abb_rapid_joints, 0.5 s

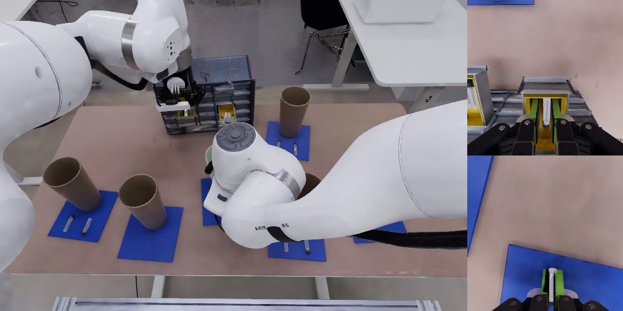R joints 56 8 -3 -132 -4 143 -141, 330 13 16, 7 2 -100, -32 95 -1, 8. L joints -67 16 47 -102 -12 115 159, 573 153 161, 4 1 -100, -11 99 0, 12. Camera -2 1 717, 60 2 -80, 0 -100 -2
T_ROB_R: MoveAbsJ [56.2,8.1,-2.6,-132.1,-3.8,143.1,-140.9], vmax, fine, tool0;
T_ROB_R: g_MoveTo 7.7;
T_ROB_L: MoveAbsJ [-66.7,16.2,47.4,-102.2,-11.6,115.0,159.3], vmax, fine, tool0;
T_ROB_L: g_MoveTo 12.2;

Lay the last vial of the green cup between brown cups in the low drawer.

T_ROB_R: MoveAbsJ [55.8,2.8,-2.5,-132.2,-3.0,138.0,-142.0], vmax, fine, tool0;
T_ROB_R: g_MoveTo 0.0;
T_ROB_L: MoveAbsJ [-61.6,13.1,41.7,-99.0,-8.1,110.8,157.1], vmax, fine, tool0;
T_ROB_L: g_MoveTo 12.7;
